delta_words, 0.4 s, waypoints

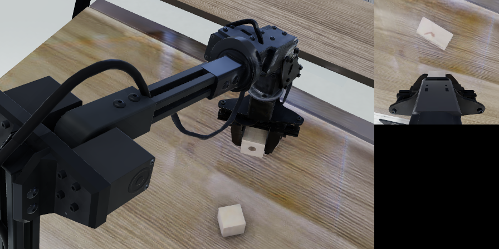R 87 494 347, 0 100 -1, 96 0 -28, 29. Camera 593, 0 80 60, 100 0 0

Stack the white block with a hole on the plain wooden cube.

R left 27 down 19 near 69 tipaway 1 ccw 25 close 29
